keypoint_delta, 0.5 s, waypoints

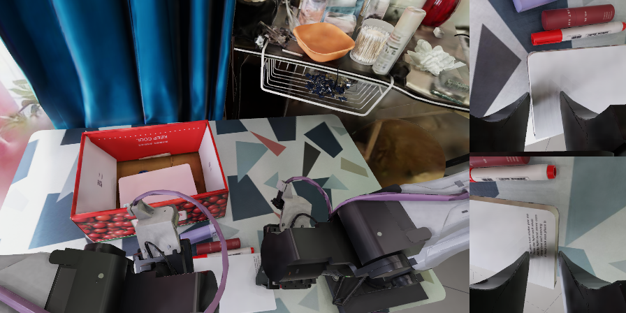R 110 505 122, -35 91 24, 94 33 11, 31. L -40 505 108, 23 81 53, 94 -32 9, 32. Camera 569, 8 78 63, 100 -10 0

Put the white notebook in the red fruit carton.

R459375534477482496463491496 L487371532518485502534497497
